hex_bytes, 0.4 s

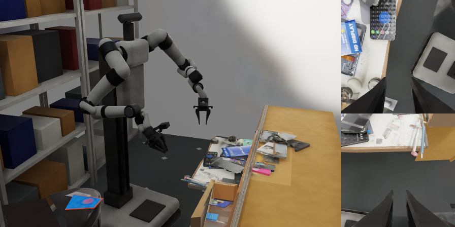R -28 757 1559, 66 70 -27, -37 -2 -93, 17. L 174 712 1808, -2 95 -31, -100 1 9, 33. Base. Camera 862, 0 34 94, 100 0 0

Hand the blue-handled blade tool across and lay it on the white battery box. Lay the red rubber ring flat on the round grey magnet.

800800800800800800CCA8008008008008008009FF8FB8457C5
